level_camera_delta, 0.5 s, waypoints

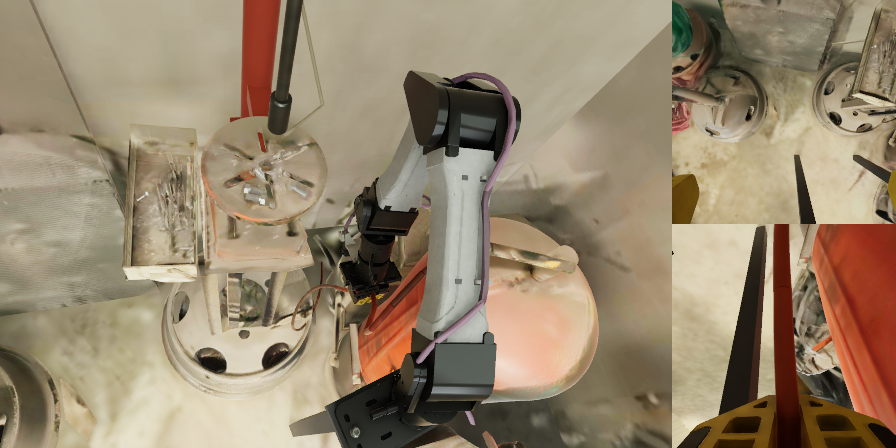R 228 798 260, 12 95 -30, 96 -3 29, 9. L -362 251 85, -21 88 42, 89 1 45, 94. Camera 567, 19 87 46, 98 -21 0

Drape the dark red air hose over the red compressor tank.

R479365540519526507491 L500500500
